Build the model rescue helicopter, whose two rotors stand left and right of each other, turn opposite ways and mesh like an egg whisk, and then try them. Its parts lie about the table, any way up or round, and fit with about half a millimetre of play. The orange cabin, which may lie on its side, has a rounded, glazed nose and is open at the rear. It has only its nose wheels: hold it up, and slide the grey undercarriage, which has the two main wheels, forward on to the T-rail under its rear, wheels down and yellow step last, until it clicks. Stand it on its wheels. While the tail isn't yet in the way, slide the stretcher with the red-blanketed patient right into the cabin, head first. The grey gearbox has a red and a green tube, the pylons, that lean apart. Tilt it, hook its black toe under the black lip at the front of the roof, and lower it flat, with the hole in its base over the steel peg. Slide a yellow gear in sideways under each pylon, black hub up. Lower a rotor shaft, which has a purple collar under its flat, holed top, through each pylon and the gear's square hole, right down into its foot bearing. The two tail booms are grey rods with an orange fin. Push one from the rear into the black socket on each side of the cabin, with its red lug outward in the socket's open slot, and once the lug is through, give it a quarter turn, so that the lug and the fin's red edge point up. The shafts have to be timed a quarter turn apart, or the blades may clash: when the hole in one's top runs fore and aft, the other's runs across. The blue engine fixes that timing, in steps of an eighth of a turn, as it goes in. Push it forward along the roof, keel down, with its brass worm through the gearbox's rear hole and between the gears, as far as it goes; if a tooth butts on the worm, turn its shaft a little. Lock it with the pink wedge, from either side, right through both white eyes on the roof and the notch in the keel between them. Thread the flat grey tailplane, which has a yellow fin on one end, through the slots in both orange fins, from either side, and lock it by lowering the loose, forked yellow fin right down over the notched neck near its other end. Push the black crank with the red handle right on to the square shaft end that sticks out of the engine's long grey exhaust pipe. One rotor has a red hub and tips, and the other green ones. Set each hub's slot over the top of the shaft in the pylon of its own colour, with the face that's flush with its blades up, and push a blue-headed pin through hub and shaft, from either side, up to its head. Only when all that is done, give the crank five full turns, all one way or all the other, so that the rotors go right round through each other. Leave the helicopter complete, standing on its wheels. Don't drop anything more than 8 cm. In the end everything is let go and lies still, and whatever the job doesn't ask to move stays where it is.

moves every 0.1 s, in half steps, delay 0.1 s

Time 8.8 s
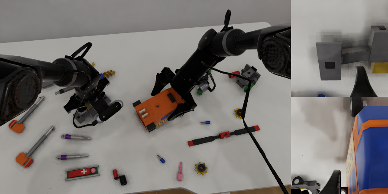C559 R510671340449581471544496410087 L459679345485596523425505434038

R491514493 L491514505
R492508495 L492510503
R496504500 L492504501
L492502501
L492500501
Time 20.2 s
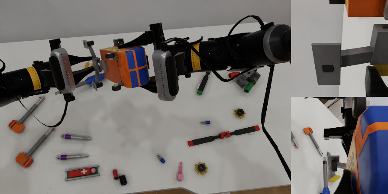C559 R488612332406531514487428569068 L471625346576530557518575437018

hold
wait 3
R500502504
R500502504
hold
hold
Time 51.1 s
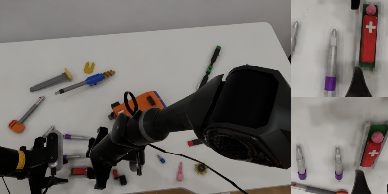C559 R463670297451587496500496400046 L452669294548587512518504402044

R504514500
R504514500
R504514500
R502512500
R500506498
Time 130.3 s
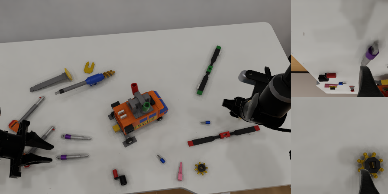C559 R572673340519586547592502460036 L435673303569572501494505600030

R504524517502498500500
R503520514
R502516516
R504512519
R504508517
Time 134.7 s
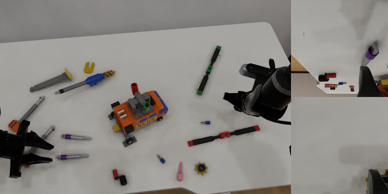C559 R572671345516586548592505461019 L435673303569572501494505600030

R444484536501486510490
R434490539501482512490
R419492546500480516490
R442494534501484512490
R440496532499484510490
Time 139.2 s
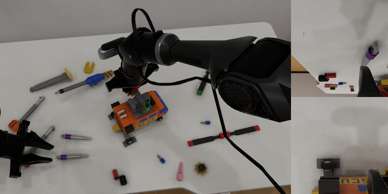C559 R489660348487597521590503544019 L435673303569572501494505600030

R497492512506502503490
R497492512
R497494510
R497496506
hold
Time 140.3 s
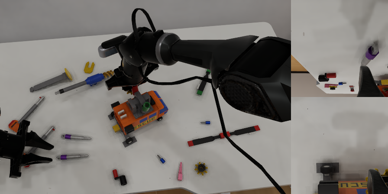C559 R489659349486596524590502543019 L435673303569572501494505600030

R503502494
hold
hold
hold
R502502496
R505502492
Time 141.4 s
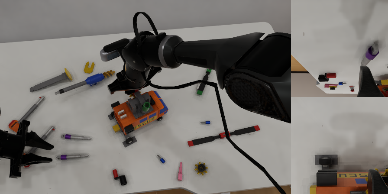C559 R490658346487596524590502544019 L435673303569572501493505600030

R503498494
hold
hold
hold
hold
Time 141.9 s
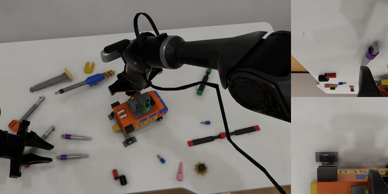C559 R491658345487596524590502544019 L435673303569572501493505600030

R503500494
R505498490
R505498488
R505498488
R505500486
R505500490
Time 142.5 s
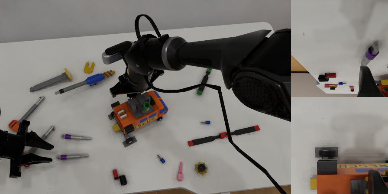C559 R492658343487596524590502544019 L435673303569572501493505600030

R503500494
hold
hold
hold
R500502500498500500514
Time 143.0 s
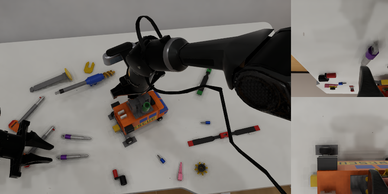C559 R492658343486596524590502544019 L435673303569572501493505600030

R500502500498500500509
R500502500498500500505
hold
hold
hold
R499492510
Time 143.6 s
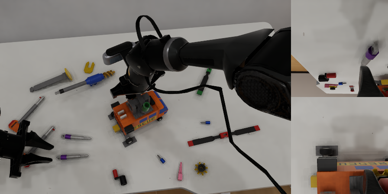C559 R492657343486596524590502544028 L435673303569572501493505600030

R496482520
R491472527
R489468531
R498482522
R503496508
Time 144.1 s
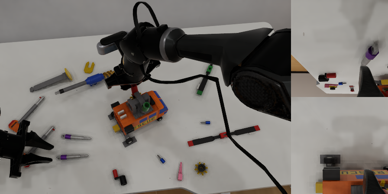C559 R488651348485596525590502544028 L435673303569572501493505600030

R508506501
R506508499
R506506501
R504506500
R504504502
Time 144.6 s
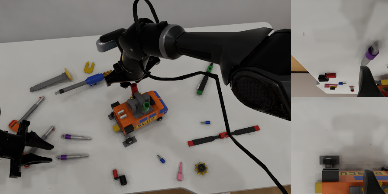C559 R489652348486596524590502544028 L435673303569572501493505600030

R502502502
R502500500
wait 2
L518508502500500500507
L532516501502500500507
L532518501
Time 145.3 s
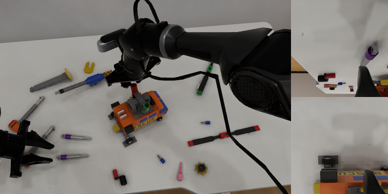C559 R489652348486596523590502544028 L436674304569572502493504600036

L532518501502500502505
L528516499500500502505
L524514499
L514512499
L506512501502500500500
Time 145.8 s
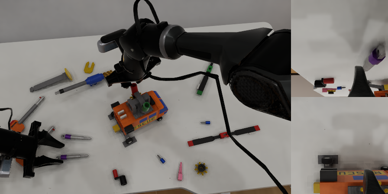C559 R490652348487596523590502544028 L441677304569572502493504600040

L502514500
L500516502
L500518502
L500518502
L497514506
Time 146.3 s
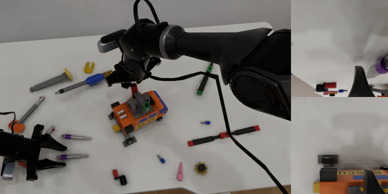C559 R490652348487596523590502544028 L442681303569572502493504600040

L497508506
L497504506
L499502506
L499500506
L497500506
L500500504
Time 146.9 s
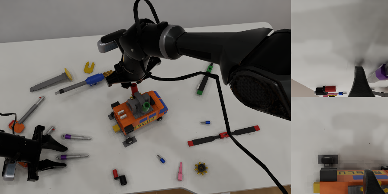C559 R490652348487596523590502544028 L442681303569572502493504600040

hold
hold
hold
L500500500500500500466
L500500500500500500466
L500500500500500500480
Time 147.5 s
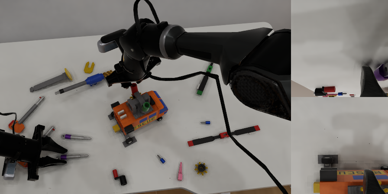C559 R490652348487596523590502544028 L442681304569572503493503600012

L500500500500500500495
L500500500500500500495
L500500500500500500495
L500484498
L502466496
L502450498
L503440494
L503456490
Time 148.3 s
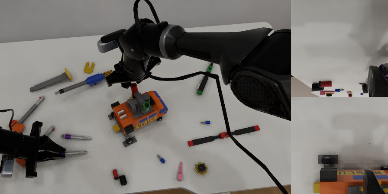C559 R490652348487596523590502544028 L441675305568574505492502600012

L505474488
L507486491496502496490
L507488491496502496490
L507488491
L507490495
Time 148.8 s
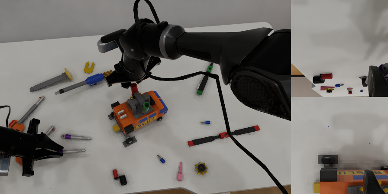C559 R490652348487596523590502544028 L441673304568573503492503600012

L504494496
L502496498
hold
hold
hold
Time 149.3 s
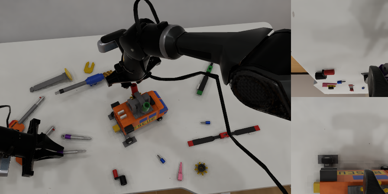C559 R489652348487596523590502544028 L442672304569573503493503600012

hold
R500486496 L501498512508508501490
R501472490 L504494523518516504490
R503460488 L507488533528526505490
R508454485 L507484545536534506490
R497464468496498500500 L509482549538536506490
R485474452492496503500 L511480549539536508490
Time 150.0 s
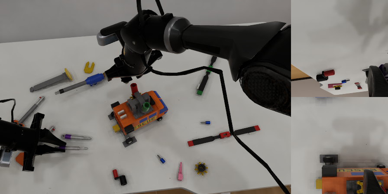C559 R490644347485596525590503544028 L443670309568573503508488599012

R469494434487496509500 L513478548539536508490
R460508425485496512500 L513478548539536508490
R454518421484496516500 L513478548538536506490
R448520422484496518500 L513478546536534506490
R458514441488496515500 L510482535528526505490
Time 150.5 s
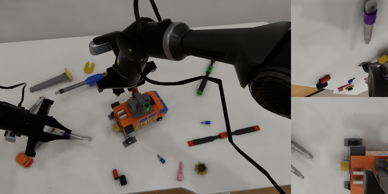C559 R481645332475596514588516544028 L447666319566575504534465587012

R460514440488498515500 L509484531526522505490
R459516433488500517500 L509484531526522505490
R456518423486500519500 L511482533528524505490
R466512444491500513500 L509484529520518504490
R468514442491502513500 L509484529520518504490
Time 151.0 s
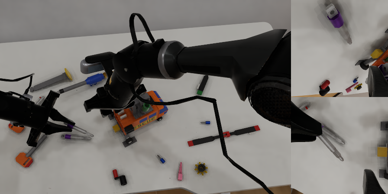C559 R475648320466594507586528541028 L449663323565576506545455577012

R468518436490506515500 L511482529522520504490
R464522422488508517500 L513480533528522505490
R474516441491504511500 L509484527522516502490
R480520442491508509500 L509482527522518504490
R485526436491514511500 L511480531524518504490
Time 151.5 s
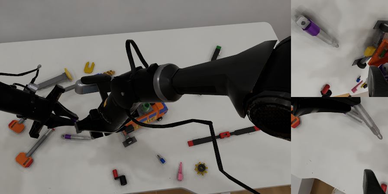C559 R469651307457590503586539533028 L451660327564576507556448564012

R486534424491520513500 L516476536528522505490
R490524443493514507500 L511482529522516502490
R503528448496518504500 L511480529522518502490
R517534450498524500500 L513478530524520504490
R526542444498528500500 L517476532526522505490
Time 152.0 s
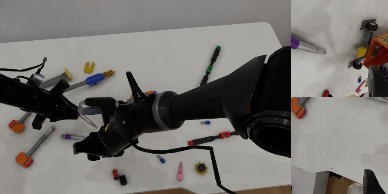C559 R470658295455589506588543519028 L455657332564576508564441549012

R540546448501530494500 L519472534530526505490
R553544459503530490500 L521472534532526505490
R555540470505528488500 L519472532530524505490
R563536476508528485500 L519472532528524505490
R570532481510526483500 L521470532530524505490
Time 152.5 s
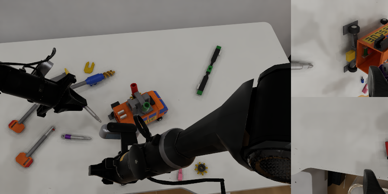C559 R481666288464591518593537501028 L459652337564577510572436528012

R574532482510522481500 L519470532530524505490
R580528486512520479500 L521470530530526505490
R582524488512518477500 L523468531530526505490
R583522491512518477500 L523468529530524505490
R585518493512516477500 L523468529530524503490
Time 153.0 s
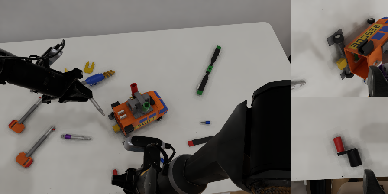C559 R496671287479593529596525490028 L464647340563576512576436507012

R589514493515516475500 L523468529530524503490
R591512493515514475500 L523466531530524505490
R593508496515514473500 L525464529530524505490
R595504498515512473500 L525464529530524505490
R593500498515512473500 L525466527530524503490
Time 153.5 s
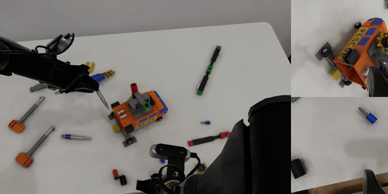C559 R514672287498592540598511482028 L469641344564576514577438484012

R565502497510506481500 L529462527534528504490
R534502498505502488500 L533456528538530506490
R516504498501500494500 L539450528542534506490
R510504497 L541448528542534506490
R508504497 L541448528544534507490
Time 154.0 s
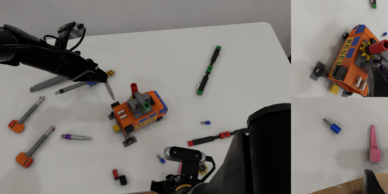C559 R521672287505590544597505478028 L476634347565574517572447455012

R506504497 L541448526542534504490
R504504496 L542450524544534505490
R504504498 L542450522542532504490
R504504498 L530462517532522503490
R504504498 L528466517530520503490
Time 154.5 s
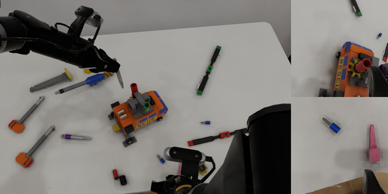C559 R521672287506590544598504479028 L486625349567572520559464428012

L529470515528520505490
L528470517528520503490
L520474516522512502490
L513488513516506502490
L509496513512502501490
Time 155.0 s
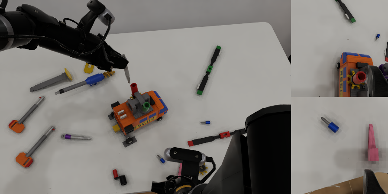C559 R522672287506590544598504479028 L490623349568571520552473419012

L507502513510502501490
L507508511508500499490
L509512511508498499490
L509516511506498499490
L507514513
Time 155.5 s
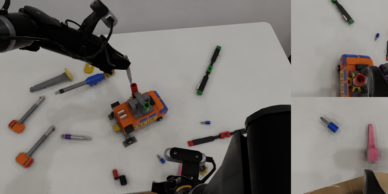C559 R522672287506590544598504479028 L491624348569570520548476416012

L503510512
L501508512
L501506512
L501506514
L501506514504494500490
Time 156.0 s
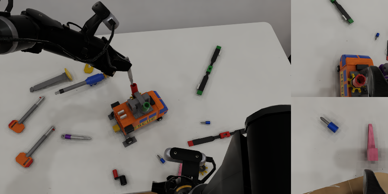C559 R522672287506590544598504479028 L492624348569570520548477416012

L501504512
L501502508
hold
hold
hold
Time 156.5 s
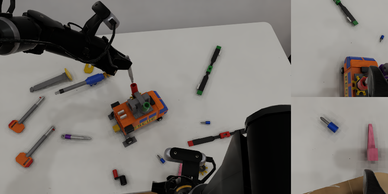C559 R522672287506590544598504479028 L492625349568570523550478416012

hold
L502506498
L502512498498502498490
L502514496
L500510496
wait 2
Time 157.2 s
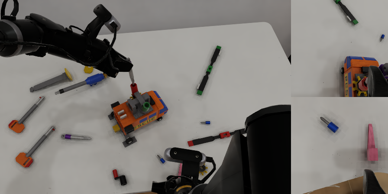C559 R522672287506590544598504479028 L492627349569569522550477416012

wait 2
L500502496496500500490
L500504496
L500508496
L500514496
L502516496
L502518496
L502518496502500500490
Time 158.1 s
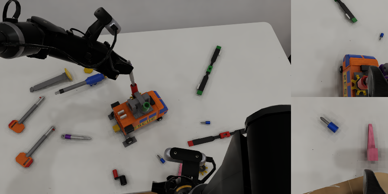C559 R522672287506590544598504479028 L492629348569569521549476417012

L502518498
L502518500
L502520498
L502522496
L502522496
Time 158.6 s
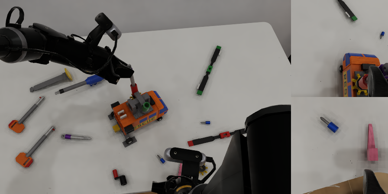C559 R522672287506590544598504479028 L493632348569569521549476416012

L504520496
L504520496
L504522496
L504522496
L504516498
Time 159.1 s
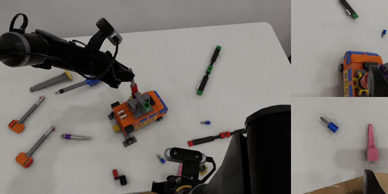C559 R522672287506590544598504479028 L493635347569569521549476416012

L502510498
L502506498
L502506498
L502506500
L502504500
